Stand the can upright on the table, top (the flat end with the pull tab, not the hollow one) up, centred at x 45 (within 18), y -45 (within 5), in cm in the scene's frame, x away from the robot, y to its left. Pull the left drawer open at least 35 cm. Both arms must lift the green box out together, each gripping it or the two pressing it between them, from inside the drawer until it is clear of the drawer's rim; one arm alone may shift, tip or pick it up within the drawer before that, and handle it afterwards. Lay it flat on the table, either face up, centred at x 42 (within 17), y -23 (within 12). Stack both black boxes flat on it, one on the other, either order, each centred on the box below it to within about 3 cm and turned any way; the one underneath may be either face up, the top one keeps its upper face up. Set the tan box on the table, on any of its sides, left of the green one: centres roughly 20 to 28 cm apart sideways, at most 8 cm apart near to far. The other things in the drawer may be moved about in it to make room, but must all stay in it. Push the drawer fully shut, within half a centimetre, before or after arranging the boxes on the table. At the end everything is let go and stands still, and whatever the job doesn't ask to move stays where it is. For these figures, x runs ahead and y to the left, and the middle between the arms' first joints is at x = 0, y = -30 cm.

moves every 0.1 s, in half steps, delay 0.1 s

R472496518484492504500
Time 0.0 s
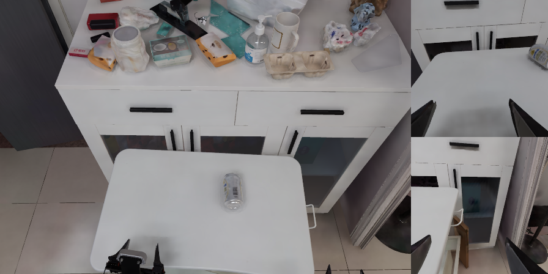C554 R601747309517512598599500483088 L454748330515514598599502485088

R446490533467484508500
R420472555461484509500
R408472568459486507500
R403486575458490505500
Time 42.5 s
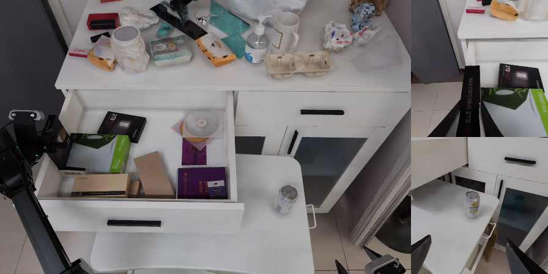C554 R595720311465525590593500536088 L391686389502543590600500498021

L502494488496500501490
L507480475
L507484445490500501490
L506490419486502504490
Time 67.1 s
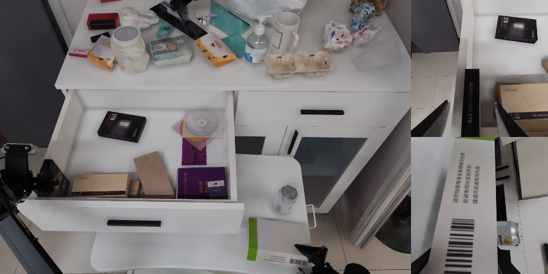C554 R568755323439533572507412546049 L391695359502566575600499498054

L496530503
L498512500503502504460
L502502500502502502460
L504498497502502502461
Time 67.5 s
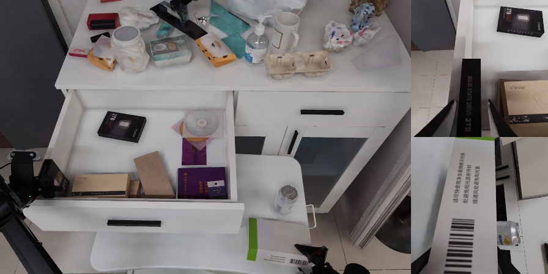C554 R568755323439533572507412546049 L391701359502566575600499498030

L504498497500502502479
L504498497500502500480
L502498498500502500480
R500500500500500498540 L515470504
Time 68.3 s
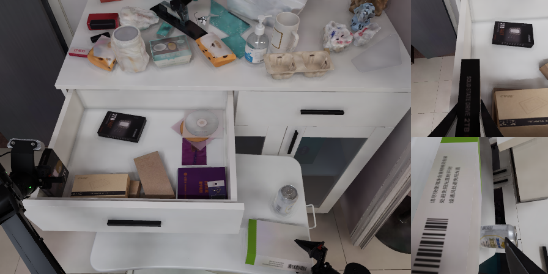C554 R567753323437532570507412546087 L396688362500563578600506496021

R510550503482506482500 L595414500520528542490
R515556504479508479500 L613438487516536546490
R517560504477510477500 L620456480513540551490
R527548488481510480500 L622482476510544549490
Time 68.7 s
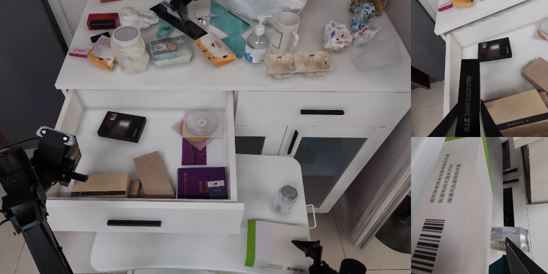C554 R566758323438541567500415552088 L416674361502554584593531479021

R537536473488508485500 L620496474508544547490
R544526464491508491500 L618502475510544547490
R541526458491506493500 L617502473514546547490
R537526457491504493500 L613504473518546544490
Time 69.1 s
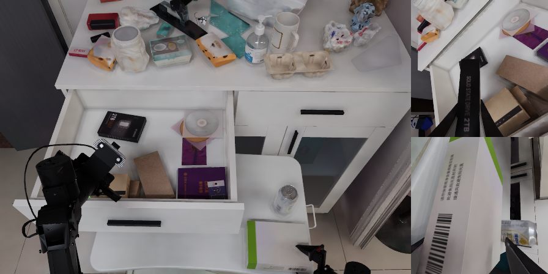C554 R571761319441545567498416555088 L441674356513551585570555455021

R537526459491502493500 L611506473520546542490
R535502457489504493500 L611506473521546540490
R532486453483506494500 L611506473525548537490
R533468461475518511500 L613508471527546537490
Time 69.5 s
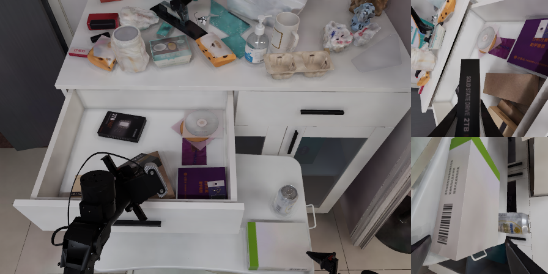C554 R577756314442543569498415552088 L465677349529548583537574444021

R536468467467532528500 L613508471529546535490
R531472476463540541500 L613506471533544534490
R528476484462542545500 L615506471534544532490
R529478492462542549500 L619508468536544532490
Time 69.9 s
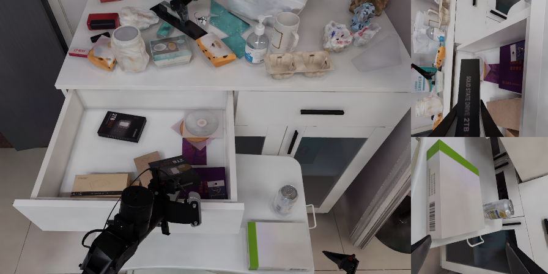C554 R582745311445539573517419557088 L485680343544544578506586449021

R529480494464542551500 L621510466538542529490
R529480494464540551500 L624512464540540529490
R530480496467540553500 L626514463542538529490
R530478498467540555500 L624524462544536529490
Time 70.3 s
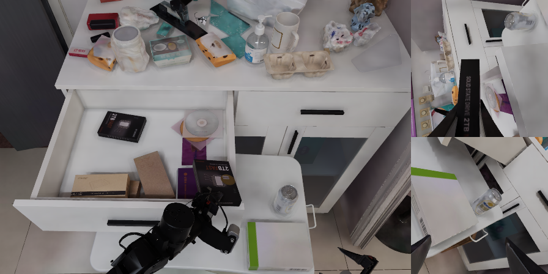C554 R586734310450533580552438558088 L510683335560538570476592470021

R532478500469538556500 L622532462544534529490
R532476500471538556500 L612550463540530525490
R532476500471538558500 L603566466537526523490
R533478502475536554500 L577592472524516515490
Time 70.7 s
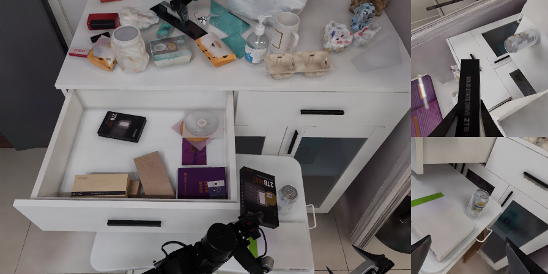C554 R591724311456525586582472550088 L537695326571534561454589504021

R533482502476532549500 L559606476513508506490
R524500501482524531500 L544612480504502499490
R518516502486516514500 L538612481499500496490
R516526502487512506500 L532610484495498495490
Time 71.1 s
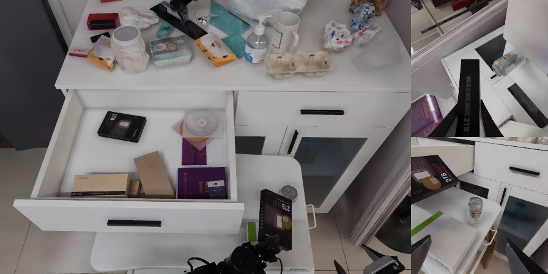C554 R593717310460521589591495541088 L548719320573537558448584512021

R516528502486510504500 L530608484495496493490
R516528502488510502500 L524586487497496490490
R514526502488510502500 L521564489499496490490
R514526502488510502500 L512522498501496492490
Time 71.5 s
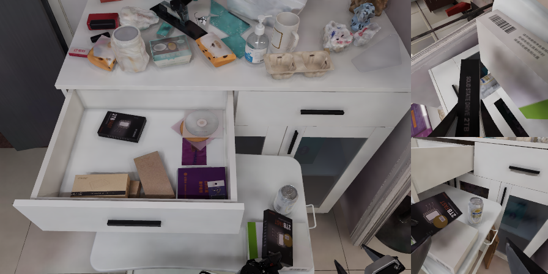C554 R593717310460521589591497541088 L553741316573539556448585508021

R514526502488510502500 L504498503501498494490
R514526502488510502500 L501488504
R514526502488510502500 L501490504
R514526502488510502500 L500492502
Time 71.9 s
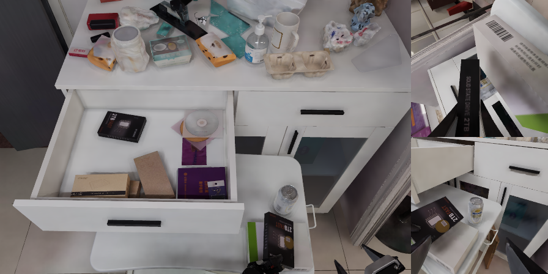C554 R593717310460521589591498541088 L554744316573538556450586507021

R512520502492510499500 L500492502
R508514501494506499500 L500492502
R504508499 L500492502
R504508499 L500492502
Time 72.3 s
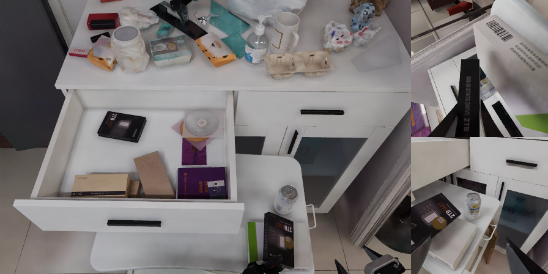C554 R595720311463524590592500538088 L554744316573538556450586507021

R504504499 L500492502
R504504501 L498494502
R502504502 L498496502
R502504500 L498496502
L498496502
R504504499
R504504501
R502504502
L498496502
R502504500
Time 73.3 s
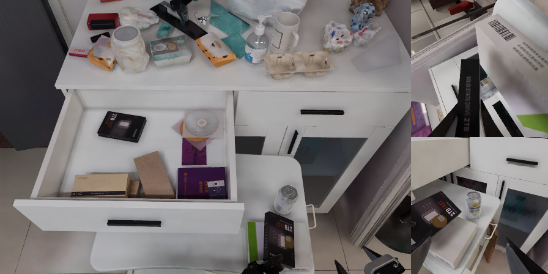C554 R595720311463525590592500538088 L554743316574537557451587507021

R504502499
R504504501
R504504501
R502504500 L518512502500488500490
L537524505500478500490
R502504500 L534538502500480500490
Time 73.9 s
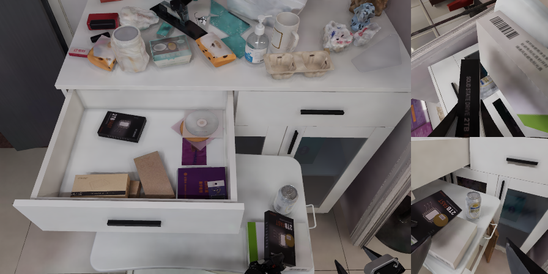C554 R595720311463525590593500538088 L556744316571537560450587506021

R504504501 L520542501500486500490
R504504501 L508536503500492498490
R502504500 L506532501
L502520500498500498536
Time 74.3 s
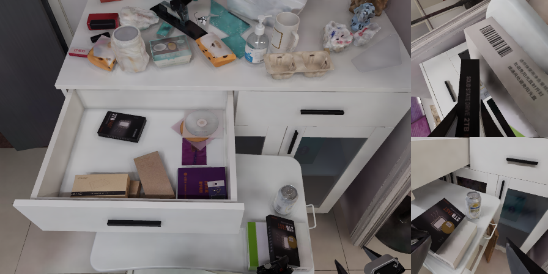C554 R595720311463525590593500538088 L560751317566536566450586503021

L500514500496500501536
R502504502 L500508500494500503528
R502504502 L502508498493500507509
L501506496487502512500
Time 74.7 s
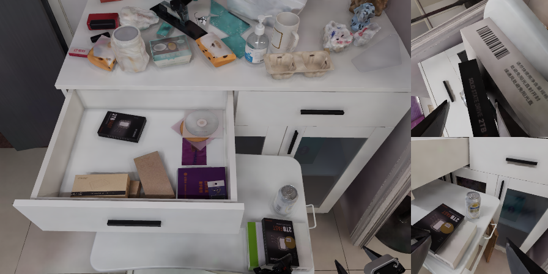C554 R595720311464525590593500538088 L560752317565537566449586501055

L499506494484502516500
L497506494482502516500
L497510494480502519500
L486514484486502514500
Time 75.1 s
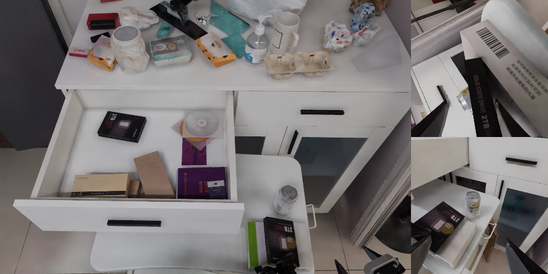C554 R595720311464525590593500537088 L560751317562547562443582495056

L472514471493500507500
L469514466497500504500
L469510466
L468508470
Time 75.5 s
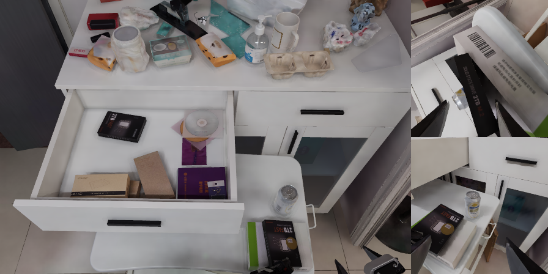C554 R595720311464525590593500537088 L556751313561551560440580492056

L468510470
L468482472
L468452472
L454426486490492497460
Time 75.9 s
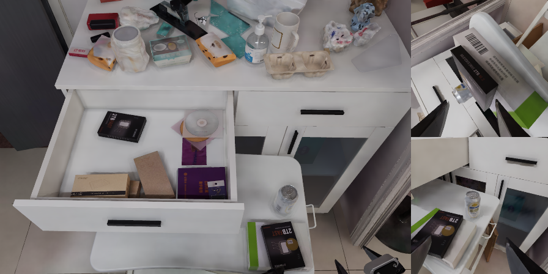C554 R595720311464525590593500537088 L551748308561551560441580493056

L441416498481484492460
L423412516472474486460
L413416528465468482477
L409420532461464479494
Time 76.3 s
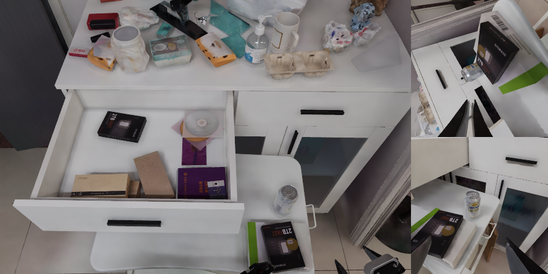C554 R595720311464525590593500537088 L542730308561551561449584481007

L409424532459462477500
L411428530460462475500
L411430532462462473500
L415436531462462473500
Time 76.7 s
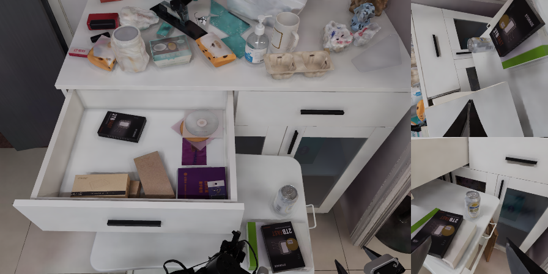C554 R595720311464525590593500537088 L523708317554553565478584450000

L417440531462462473500
L422452534462462473500
L426460538464460472500
L431470543464460472500
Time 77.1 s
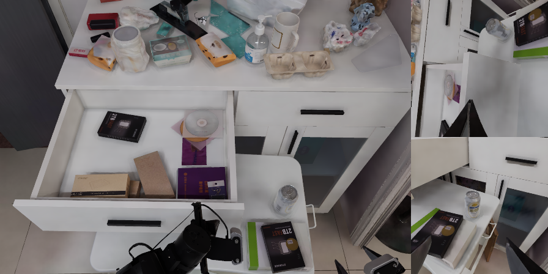C554 R595720311464525590593500537088 L508694324549554568508575435000

L434476547464460472500
L434488551464458474500
L434494553466458474500
L433512561465456476500
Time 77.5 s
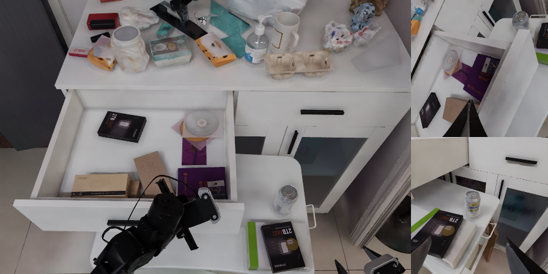C554 R595720311464525590593500537088 L492684337538558572545556431000

L432524567465454478500
L427544572463454481500
L423554575463454481500
L421562577465454482500
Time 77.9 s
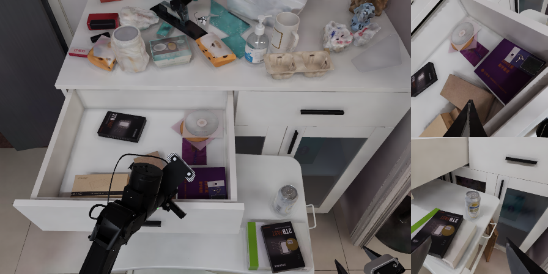C554 R595720311464525590593500537088 L476687351524566571573536442000

L419566577465452482500
L417572575467454482500
L417576573470456484500
L420578569474460485500
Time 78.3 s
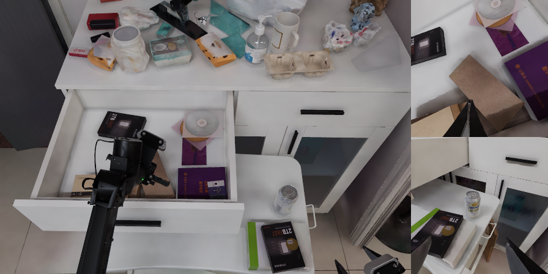C554 R595720311464525590593500537088 L459698368509576564591519464000

L422578565476462487500
L438564550482470488500
L453552538487478492500
L480530519493488493500
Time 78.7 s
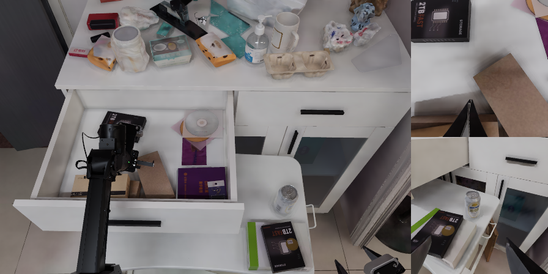C554 R595720311464525590593500537088 L444710380499583556598511485000

L497516506495496495500
L506510499
L506510497496502497500
L505512495494500497500
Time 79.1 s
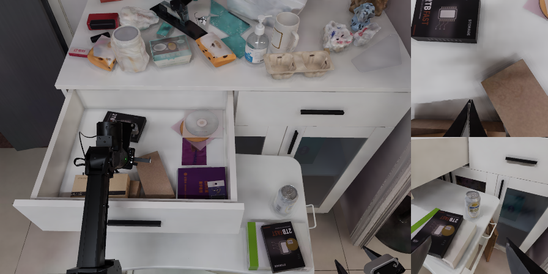C554 R595720311464525590593500537088 L441711382498583555599509489000

L506512497494500497500
L505514495494500499500
L505516495494502499500
L505514495494502499500
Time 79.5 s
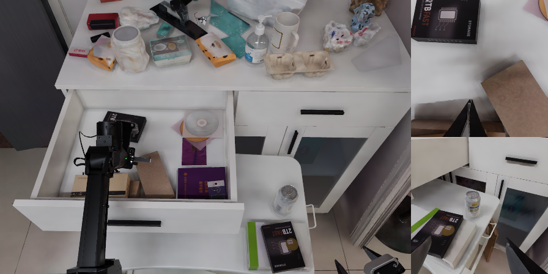C554 R595720311464525590593500537088 L442711382499583555599509489000

L505510495
L503510496
L503510496
L503510496
L505528495488500498500
L505546495480502499500
L505558495476502499500
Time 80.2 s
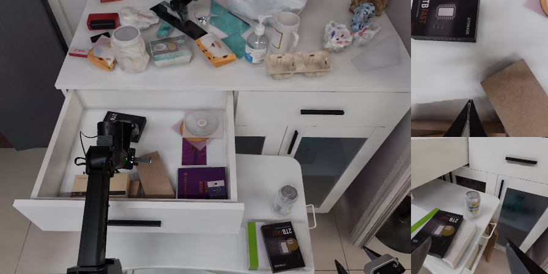C554 R595720311464525590593500537088 L442713382499585553599509489000

L505560495476502501500
L505552495478502501500
L505548493478502501500
L523532493486510502500
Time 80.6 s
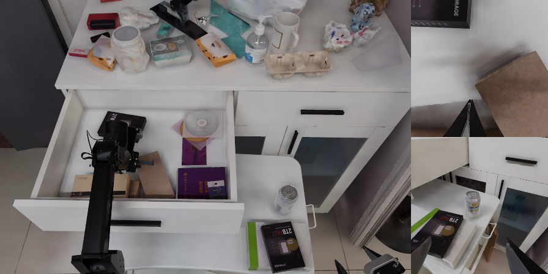C554 R595720311464525590593500537088 L442722382499591542599507487000

L542516495494518503500
L554508497500524502500
L558502498502524500500
L563500500502524498500
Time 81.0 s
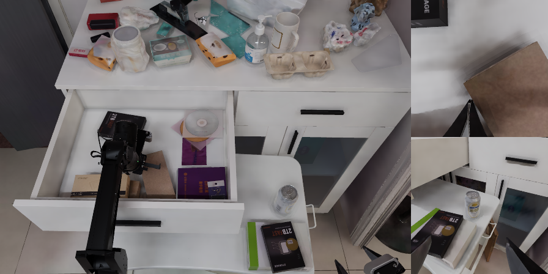C554 R595720311464525590593500537088 L448725382500591540597510478000

L564502498502526498500
L558504496502524498500
L554506495499522496500
L520484497508512499500
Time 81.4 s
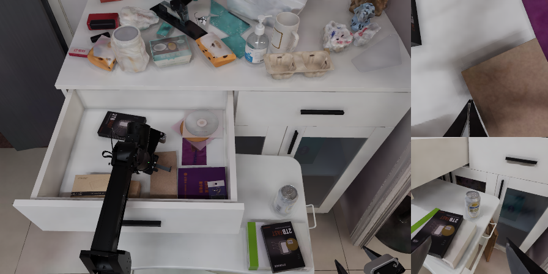C554 R595720311464525590593500537088 L457725384504590543593512466000

L490464499518504500500
L473460522527504505526
L466464545532506512526
L462486578533512524518
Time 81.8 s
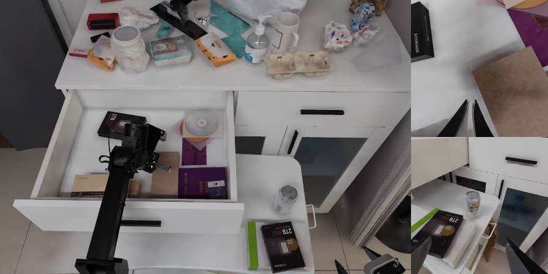C554 R595720311464525590593500537088 L456719386505583555591519464015

L460496598536516530500
L464500610539520533500
L462504612537518534500
L468500595532516530500
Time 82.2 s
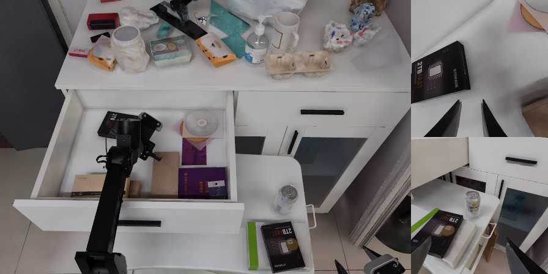C554 R595720311464525590593500537088 L449717401498570571584540463026

L472498578527514525500
L488500544516510514500
L496502519507504505500
L504506503
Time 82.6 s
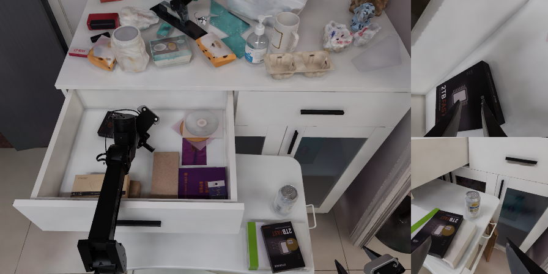C554 R595720311464525590593500537088 L443717416494555583573559466026

L504508501
L504508501
L504506501
L504506501
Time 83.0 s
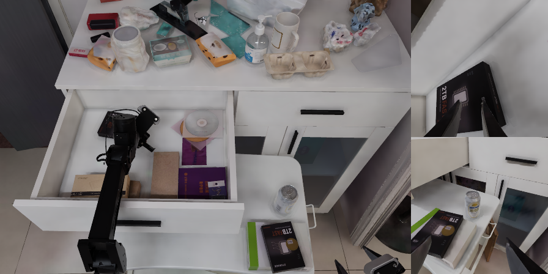C554 R595720311464525590593500537088 L443717416494555583573559466026

L504506501
L504504501
L504504499
L504504499
L504504499
L504504499
L504504499
L504504499
L504504499
